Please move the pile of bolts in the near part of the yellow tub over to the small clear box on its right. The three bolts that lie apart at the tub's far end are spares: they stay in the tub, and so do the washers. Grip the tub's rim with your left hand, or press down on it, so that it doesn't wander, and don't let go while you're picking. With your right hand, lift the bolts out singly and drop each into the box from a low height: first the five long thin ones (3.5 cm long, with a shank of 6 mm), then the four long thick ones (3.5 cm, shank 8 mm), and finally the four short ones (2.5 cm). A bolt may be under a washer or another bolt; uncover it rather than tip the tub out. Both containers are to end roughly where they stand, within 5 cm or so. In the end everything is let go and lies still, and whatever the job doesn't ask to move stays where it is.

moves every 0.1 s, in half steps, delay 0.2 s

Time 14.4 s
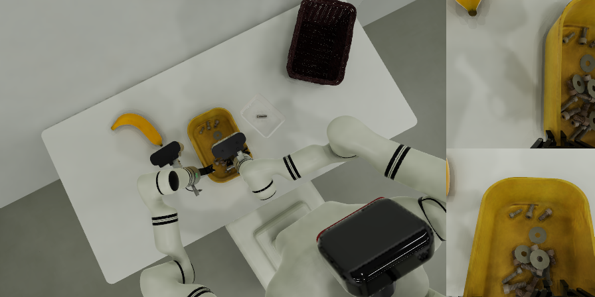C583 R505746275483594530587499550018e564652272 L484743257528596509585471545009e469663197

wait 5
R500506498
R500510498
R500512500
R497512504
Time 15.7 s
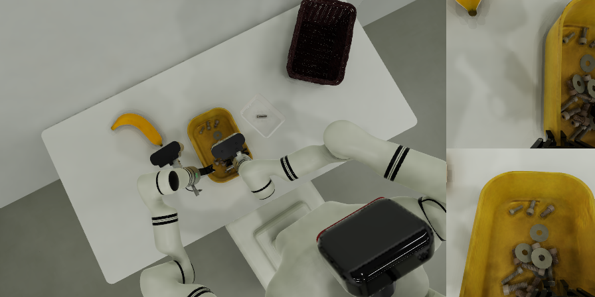C583 R505750275484594530587499550018e561649271 L484743257528596509585471545009e469663197

R500506502
R500504502
R500504502
R500500500
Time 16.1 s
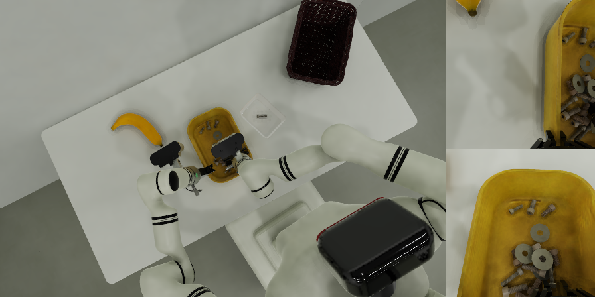C583 R505751275484594530587499550018e560648270 L484743257528596509585471545009e469663197

hold
hold
hold
R500502500500500500489
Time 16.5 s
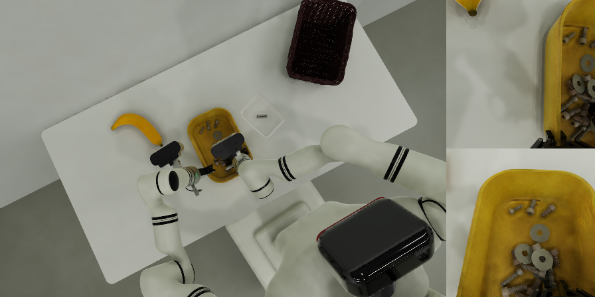C583 R505751276484594530586499550017e560647270 L484743257528596509585471545009e469663197

R500506502500500500489
R500504502500500500494
hold
R506502501
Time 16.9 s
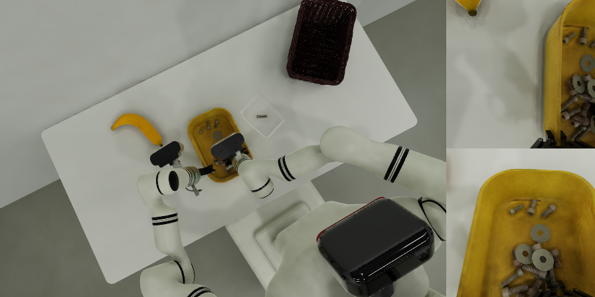C583 R504751275483594530586500550009e559647270 L484743257528596509585471545009e469663197

R506502501
R504502501
hold
hold
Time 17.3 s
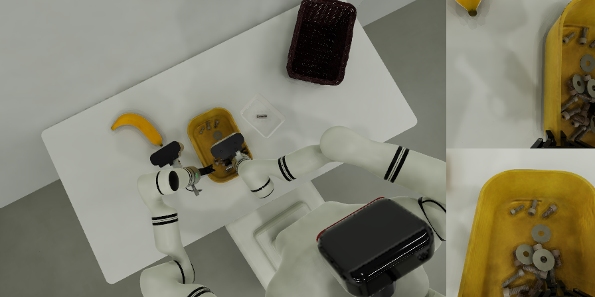C583 R504751276483594530586499550009e559647270 L484743257528596509585471545009e469663197

hold
R504496499
R504494499
R505486497
R503480496
R503472494
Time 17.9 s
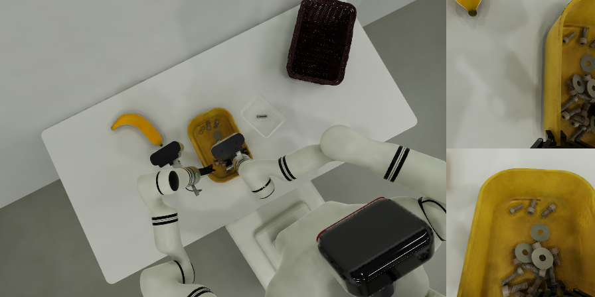C583 R505750275484594530587499550009e559646271 L484743257528596509585471545009e469663197

R503468493
R504464491
R506460489
R509450483
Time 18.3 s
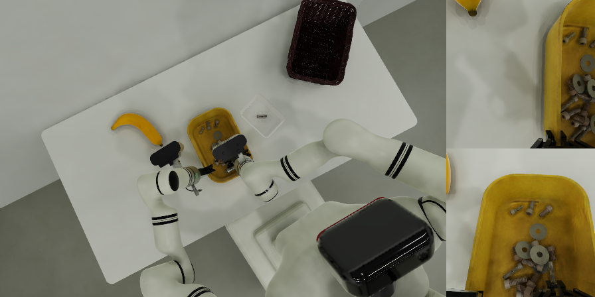C583 R506744273484594530587499550009e559642274 L484743257528596509585471545009e469663197

R512440478
R510454481
R506472489
R503488494
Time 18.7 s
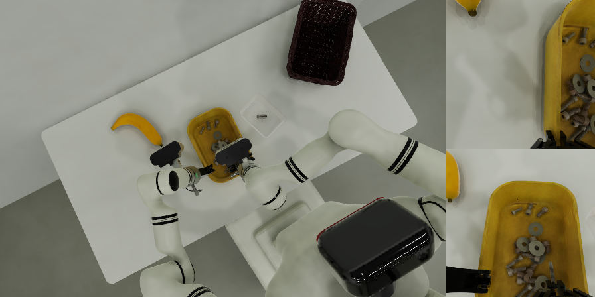C583 R509734268483594530587499550009e559637276 L484743257528596509585471545009e469663197

R500494500
hold
hold
hold
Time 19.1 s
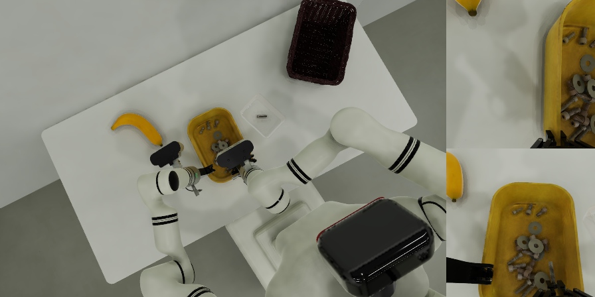C583 R509733268483594530586499550009e559636278 L484743257528596509585471545009e469663197

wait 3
R504500511500492498500
R510498524500482498500
R521498553498466498500
R527496572496452497500
R537494594498446498500
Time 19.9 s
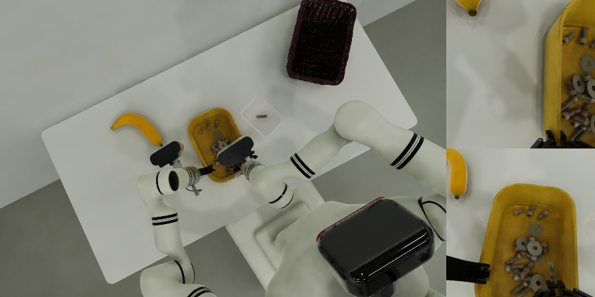C583 R511732275479594526573498568009e567633286 L484743257528596509585471545009e469663197

R543496599496440497500
R544496604496440497500e615490568
R544494602494440497500e607500548
R543512596494442497500
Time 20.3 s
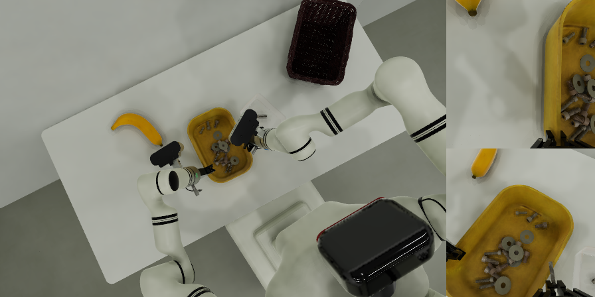C583 R518730292472595514537497593009e581629299 L484743257528596509585471545009e469663197

R539528595494440497500
R527560564494464497500
R514588535496484499500e500574480
R508576501
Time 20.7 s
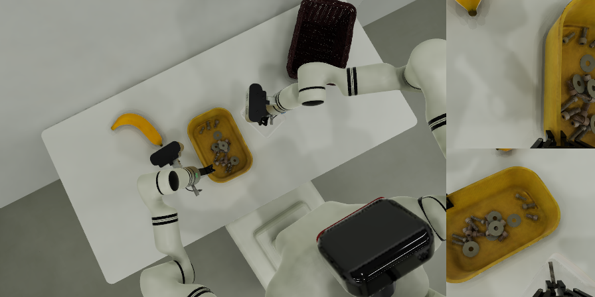C583 R525738310472596501496498600009e593634302 L484743257528596509585471545009e469663197

R501546492
R498520500500500502508
R502508500500500500508
R500502500500500500506
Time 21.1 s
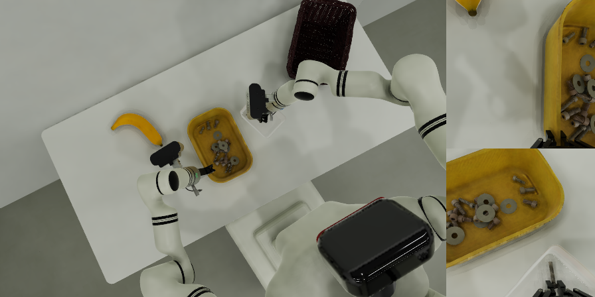C583 R525746309472596499496499600010e593641300 L484743257528596509585471545009e469663197

hold
hold
hold
hold
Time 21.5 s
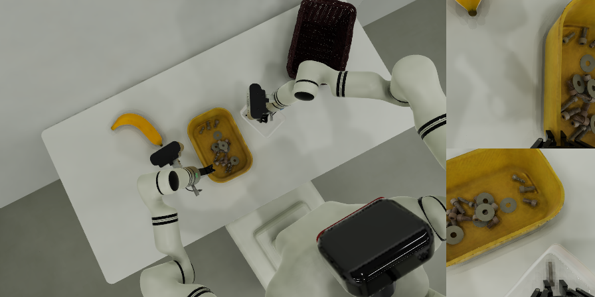C583 R525747309472596499496500600016e594640301 L484743257528596509585471545009e469663197

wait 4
R500470500500500500511
R500438498500500500511
R480420474506484503507
R464420444509466506500
R445454412511456506494
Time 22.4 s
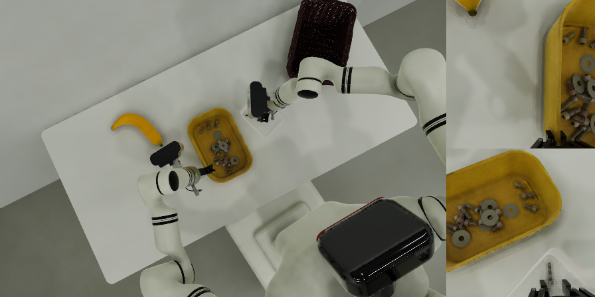C583 R524736307472596499493499600026e593636302 L484743257528596509585471545009e469663197

R437486403513456506494
R433500388511452506500
R433500390511452506500e439520468
R433506392511454506500e436528460
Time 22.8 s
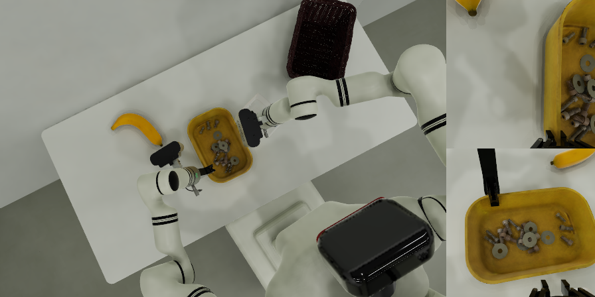C583 R511731288467594497462489592021e585633300 L484743257528596509585471545009e469663197

R433512392511454508500
R443540424509466506500
R452564452506478503500
R473558481504490501500
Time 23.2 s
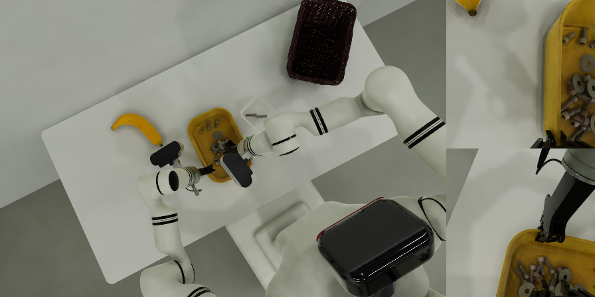C583 R497734267464593493436480574021e574638292 L484743257528596509585471545009e469663197

R486538487
R496518497
R500506498
hold
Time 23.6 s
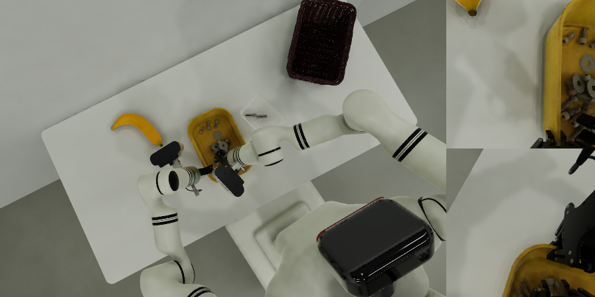C583 R493743265463593494433478571021e569643285 L484743257528596509585471545009e469663197

hold
hold
R499504504
R497508507
R495512505
